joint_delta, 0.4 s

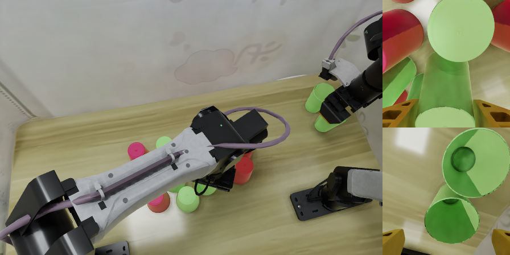R joints -20 73 56 -71 -2 -39, 196 -374 118, 5 2 -100, 34 -94 0, 77. L joints -70 106 85 -70 1 -40, 115 -10 98, -1 1 -100, -50 -87 -1, 45. Camera -5 61 713, 37 -10 -92, -25 -97 0

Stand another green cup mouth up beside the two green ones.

R608161318597327616501 L546327476511597515490
